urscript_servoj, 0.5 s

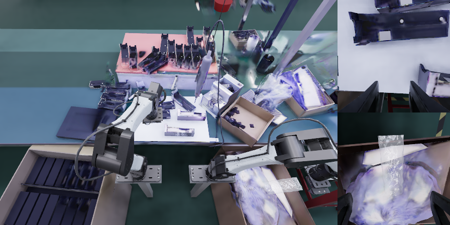R joints -94 125 89 -48 -1 -8, -24 -604 10, 1 -12 -99, -100 -8 0, 97. L joints -17 74 50 -54 -4 -20, 238 112 100, 22 0 -98, 6 -100 1, 39. Camera -197 44 843, 54 -2 -84, -1 -100 1
servoj([-1.6375, 2.1795, 1.5599, -0.8300, -0.0182, -0.1417]) # right
rq_move(2) # right
servoj([-0.2904, 1.2925, 0.8766, -0.9479, -0.0671, -0.3410]) # left
rq_move(155) # left

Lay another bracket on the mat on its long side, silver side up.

rq_move(1) # right
servoj([-0.1741, 1.0817, 0.6813, -0.6579, -0.1287, -0.2199]) # left
rq_move(152) # left
